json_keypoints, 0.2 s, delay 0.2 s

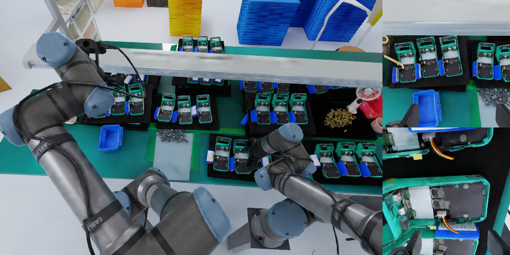R 285 -204 81, 4 36 -93, -100 4 -3, 78. L 375 364 441, 51 2 -86, 2 -100 -1, 88. Camera -159 47 1005, 55 1 -83, 5 -100 3
{"right": {"points": [280.1, -246.6, 192.8, 333.9, -205.7, 82.1, 235.8, -201.6, 79.6]}, "left": {"points": [313.6, 361.6, 544.1, 375.7, 309.8, 440.4, 374.0, 417.4, 441.5]}}

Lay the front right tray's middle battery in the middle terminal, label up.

{"right": {"points": [274.0, -248.3, 167.0, 329.2, -167.3, 81.9, 230.7, -160.6, 81.7]}}
